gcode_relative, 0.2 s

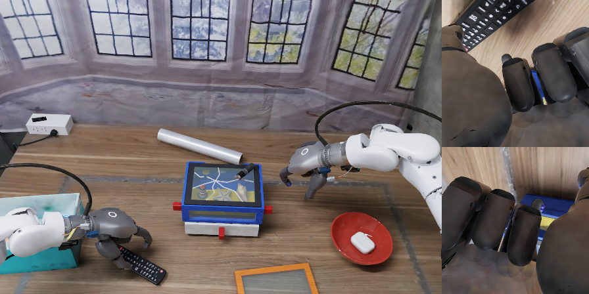R 614 -205 145, 10 -14 -98, -76 -65 1, 48, tips -53 -132 238, -50 -193 238, -17 -140 136, 2 -141 135, 18 -144 125. L 458 225 59, -8 -15 -99, 87 -49 0, 56, tips -66 132 230, -65 199 229, -28 144 137, -6 148 132, 11 152 128. Camera -40 31 918, 72 -2 -69, 0 -100 3

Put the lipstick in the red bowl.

T1 G91 G1 X8.4 Y24.3 Z6.9 A0.0 B0.2 C1.0 S41.4
T1 M100 (thumb) 1.4 -2.7 -0.3
T1 M100 (index) 1.3 3.4 -0.4
T2 G91 G1 X0.0 Y0.0 Z0.0 A0.0 B0.0 C0.0 S57.5
